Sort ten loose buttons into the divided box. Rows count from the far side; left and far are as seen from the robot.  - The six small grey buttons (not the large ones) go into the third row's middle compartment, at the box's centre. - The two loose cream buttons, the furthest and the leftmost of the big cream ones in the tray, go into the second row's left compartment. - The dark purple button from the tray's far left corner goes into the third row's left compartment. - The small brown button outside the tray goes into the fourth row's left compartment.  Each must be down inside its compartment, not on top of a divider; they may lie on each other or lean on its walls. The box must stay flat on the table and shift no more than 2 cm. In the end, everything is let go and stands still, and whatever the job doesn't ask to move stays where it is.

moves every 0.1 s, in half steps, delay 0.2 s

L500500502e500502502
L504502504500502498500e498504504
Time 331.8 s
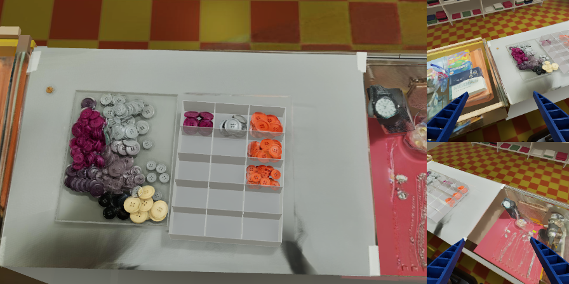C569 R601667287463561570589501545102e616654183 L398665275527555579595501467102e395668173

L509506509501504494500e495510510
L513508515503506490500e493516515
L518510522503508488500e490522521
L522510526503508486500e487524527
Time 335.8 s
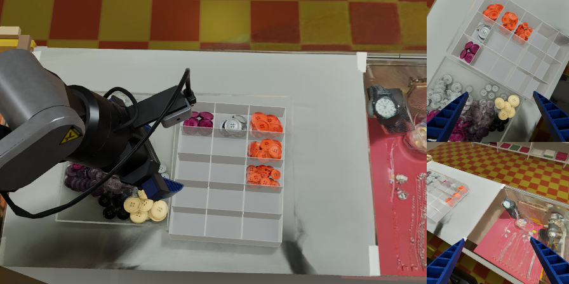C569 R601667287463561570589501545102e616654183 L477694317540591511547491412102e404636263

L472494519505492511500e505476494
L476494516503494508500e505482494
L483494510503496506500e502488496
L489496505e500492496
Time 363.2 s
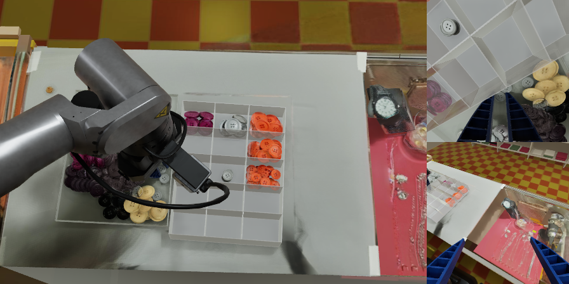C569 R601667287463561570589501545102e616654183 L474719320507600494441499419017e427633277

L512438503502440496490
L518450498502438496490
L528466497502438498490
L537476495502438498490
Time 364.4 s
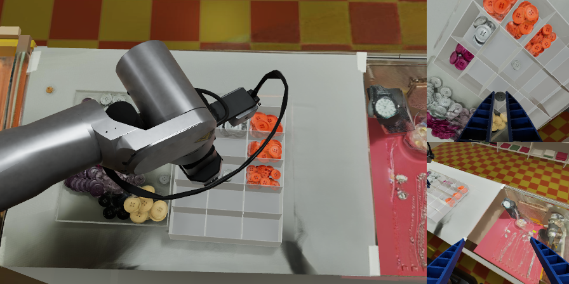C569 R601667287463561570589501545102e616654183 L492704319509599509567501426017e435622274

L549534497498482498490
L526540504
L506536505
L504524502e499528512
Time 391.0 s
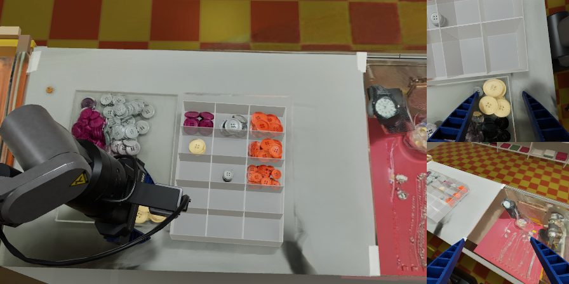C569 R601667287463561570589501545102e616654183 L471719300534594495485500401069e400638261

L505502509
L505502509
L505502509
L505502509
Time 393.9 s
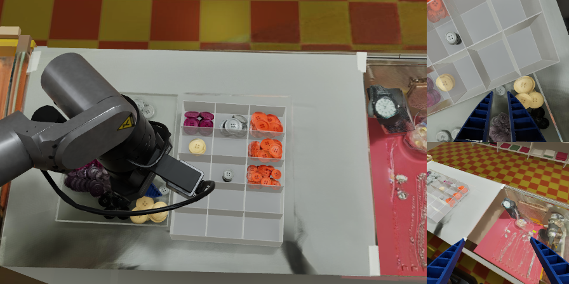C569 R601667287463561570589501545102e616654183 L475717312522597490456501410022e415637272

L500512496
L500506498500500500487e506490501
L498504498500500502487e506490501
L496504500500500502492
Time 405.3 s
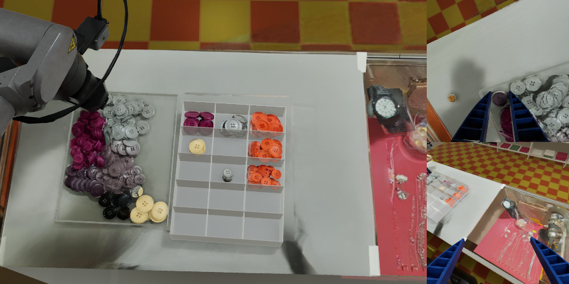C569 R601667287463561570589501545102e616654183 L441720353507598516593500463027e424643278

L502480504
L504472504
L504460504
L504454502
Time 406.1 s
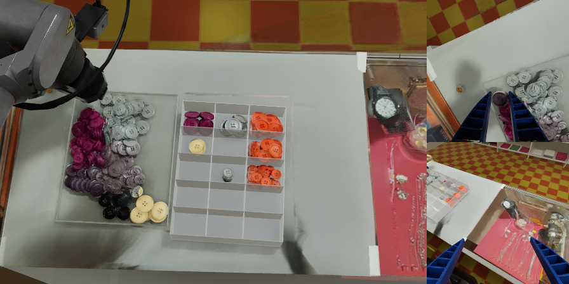C569 R601667287463561570589501545102e616654183 L443709352506599515593500462027e426639278

L610490420500530502490
L608488422500530500490
L608490424500526500490e517466492
L606492424500524500490e528468497
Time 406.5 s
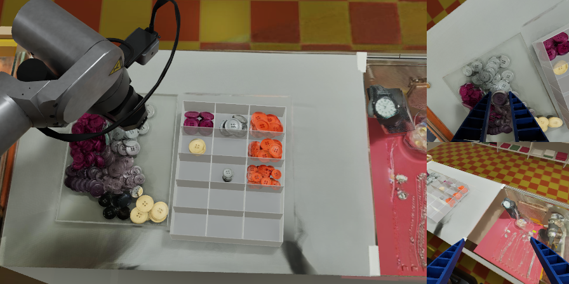C569 R601667287463561570589501545102e616654183 L463705337507599512585500448027e424630274

L593498432500514502490
L582502443500506502490
L558520465
L538536485
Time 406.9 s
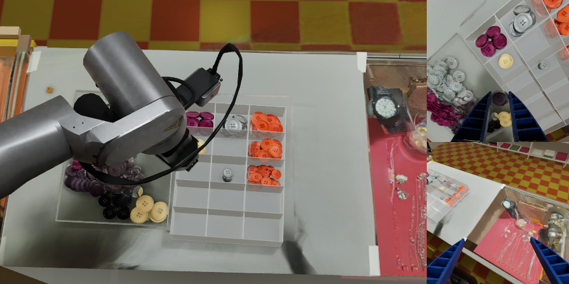C569 R601667287463561570589501545102e616654183 L482706322508599510579500438027e428626274

L514534497
L506524501e497524510
L502508504e493518505
L504500498
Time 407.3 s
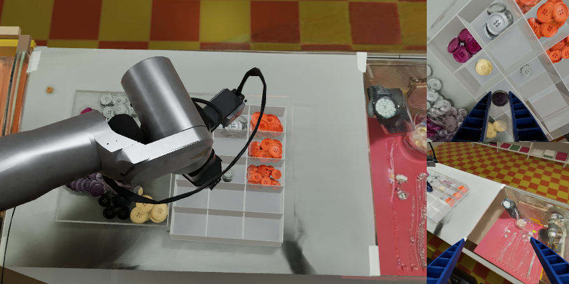C569 R601667287463561570589501545102e616654183 L489712319508599510578500437027e432627275

L504494502
L502494502
L502494502
L502494502
L502496502
hold
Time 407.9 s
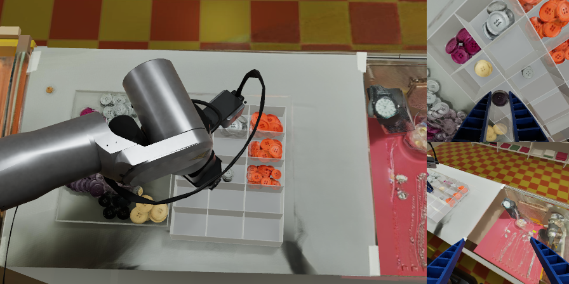C569 R601667287463561570589501545102e616654183 L489713318508599510578500437027e431629276

hold
hold
L500500500500500498514
hold
hold
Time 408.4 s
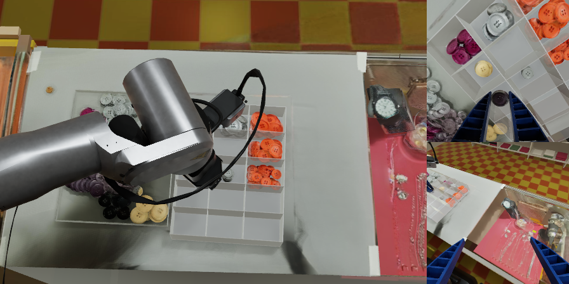C569 R601667287463561570589501545102e616654183 L489712319508599511578500437028e431629276

L500502500500500500492
L500502500500500500492
L500500500500500500495
hold
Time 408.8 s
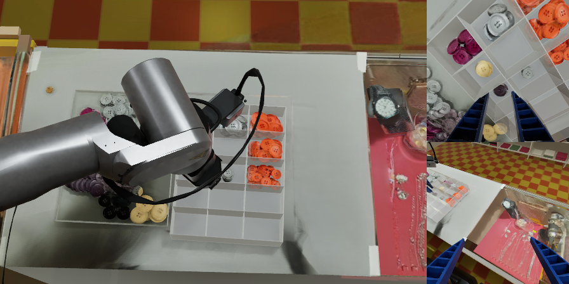C569 R601667287463561570589501545102e616654183 L489712319509599511578500437033e431629276

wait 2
L498484498
L496466498
L462456517
L430454538
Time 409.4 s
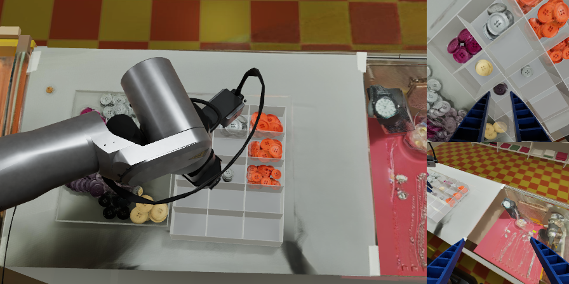C569 R601667287463561570589501545102e616654183 L489711318509599510578500437031e430628276

L398472557504494498506
L387492566507492495506
L375502569507490495500
L377502569507488495500
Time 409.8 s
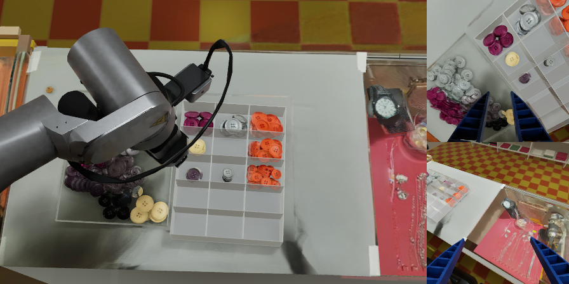C569 R601667287463561570589501545102e616654183 L474704327510599513578501437034e423627272

L377502571509486493488
L377502571509488493488
L379502569509488493493
L383500567509488493500
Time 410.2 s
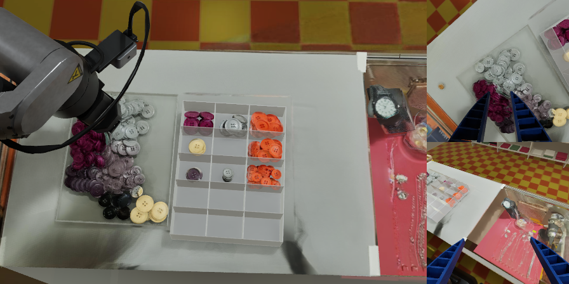C569 R601667287463561570589501545102e616654183 L449704341513597519581501442029e414632270

L398510559507490495500
L415520550505492494500
L453540532502496496500
L478554518
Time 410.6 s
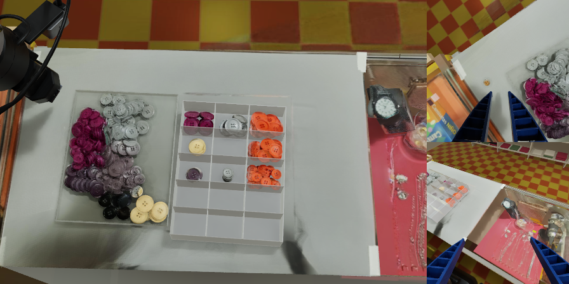C569 R601667287463561570589501545102e616654183 L426705355515595526585501447025e413639272

L499546510
L501530506
L502512502
hold
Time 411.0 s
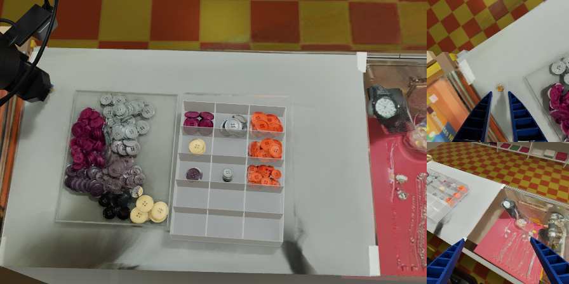C569 R601667287463561570589501545102e616654183 L422714358516595527585500448025e417645275

hold
hold
hold
L502512504
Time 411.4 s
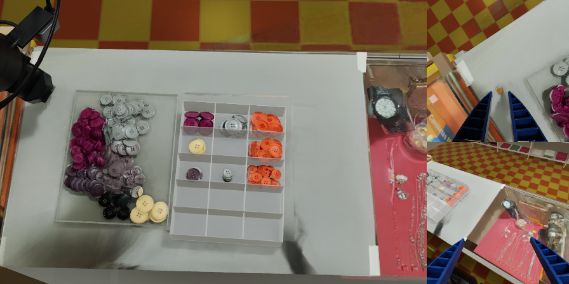C569 R601667287463561570589501545102e616654183 L422715358516595526585500448025e417646276

L501526506
L504530504
L504522504
L504514504
L504510502
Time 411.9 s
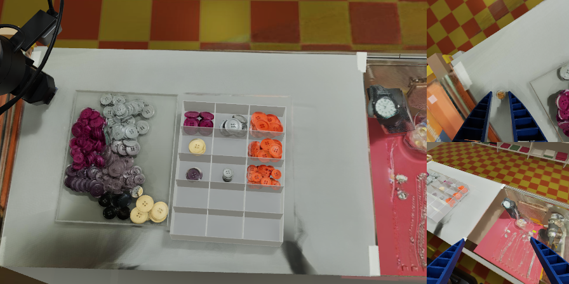C569 R601667287463561570589501545102e616654183 L422719359516595527585500448025e418648276

L502504500500500500483
L502504498498500500483
L500504498498500500492
L500504498500500500494
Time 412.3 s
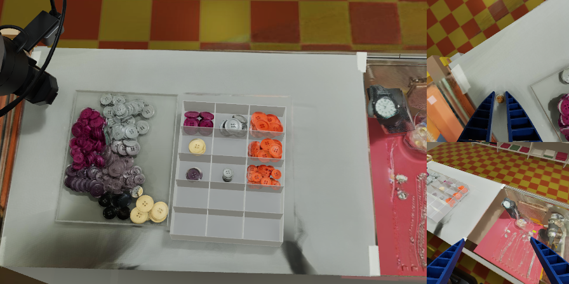C569 R601667287463561570589501545102e616654183 L422720360516595527586500448015e419649277

L500504498500500500494
L500504498498500502494
hold
hold
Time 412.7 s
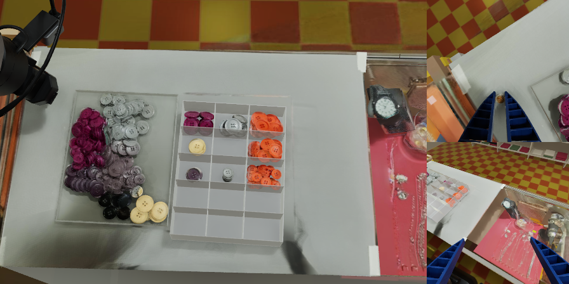C569 R601667287463561570589501545102e616654183 L422720360516595527586500449014e419650277

hold
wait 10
L500486498
L500470498
L507430495
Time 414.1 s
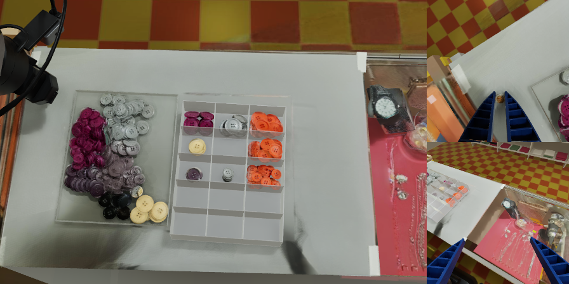C569 R601667287463561570589501545102e616654183 L422720360516595526586500449014e420649277

L515402489500502500490
L552422461498504504490
L589460434495502506490
L609486410493508505490e458436454
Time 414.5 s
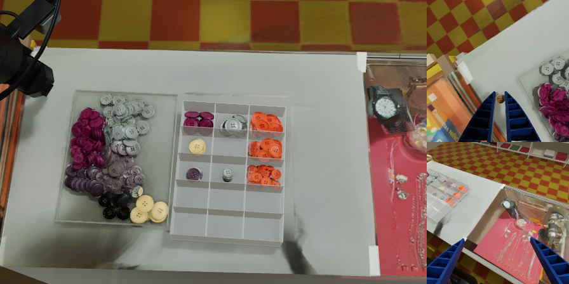C569 R601667287463561570589501545102e616654183 L425707357515596524586499448014e418642275

L609490410493510505490
L603494413491506507490
L606494416493508507490
L606496416493508507490
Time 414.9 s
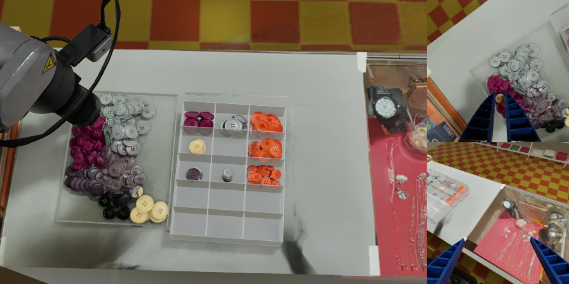C569 R601667287463561570589501545102e616654183 L446705340512598518585499447014e413631268

L607496414493506505490
L604496415496506504490
L604496417498506502490
L593502426e533494513
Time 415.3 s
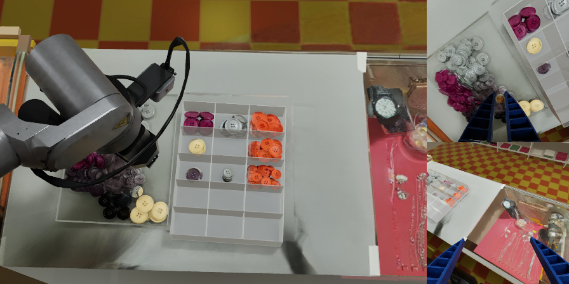C569 R601667287463561570589501545102e616654183 L468705322508599512583500444014e418625269

L582510437e531504517
L554532461
L534546483
L511542495
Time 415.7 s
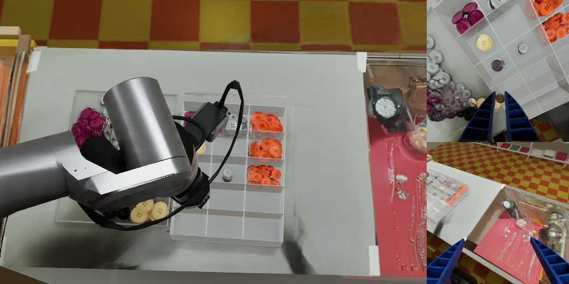C569 R601667287463561570589501545102e616654183 L486707309508599512582500443014e424624271

L504530498
L502512500e497518508
Le495514506
hold
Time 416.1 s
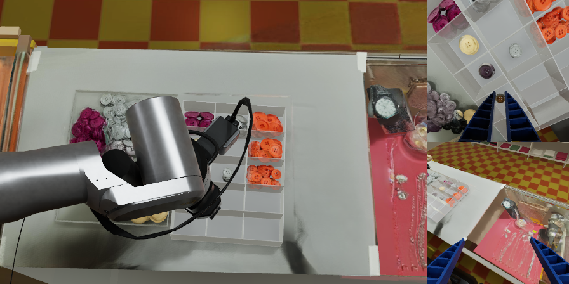C569 R601667287463561570589501545102e616654183 L488714307508599511582500442014e426626273

hold
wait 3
L500500502500500500514
L500500502500500500506
hold
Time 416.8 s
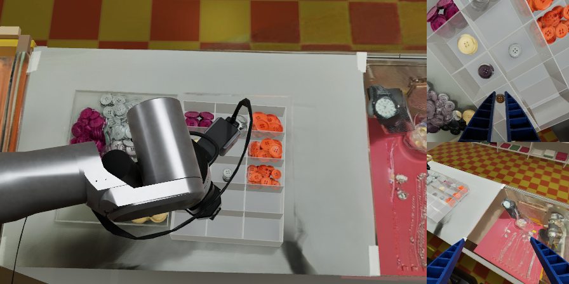C569 R601667287463561570589501545102e616654183 L488714307508599511582500442015e426628274

hold
hold
hold
hold
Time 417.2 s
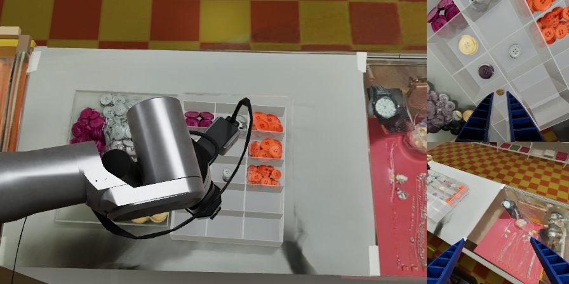C569 R601667287463561570589501545102e616654183 L488714307508599511582500442020e426628274

L500488498
L498476496
L491448493
L483430488
L475426486511506491500
L467432483519512486500
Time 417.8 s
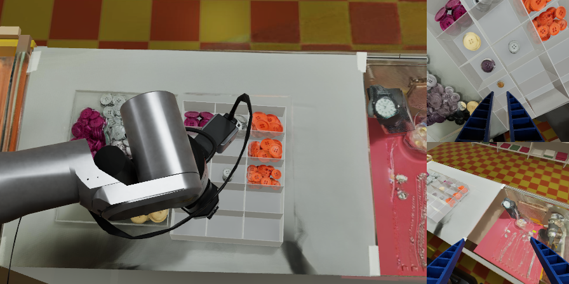C569 R601667287463561570589501545102e616654183 L487707306508599511582500442020e423625271

L467446485519510486500
L475458486515508489500e438508458
L483474488509504493500e460514476
L489484493504502496500
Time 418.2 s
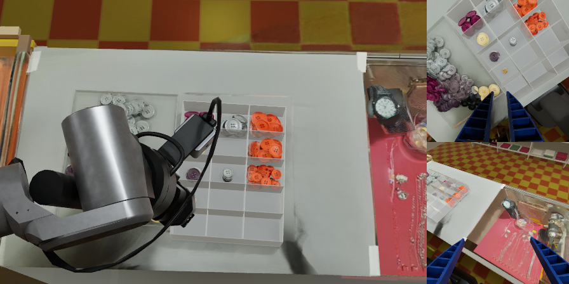C569 R601667287463561570589501545102e616654183 L481694303517596521578500437020e412621262

L494492497
L498498498
hold
hold
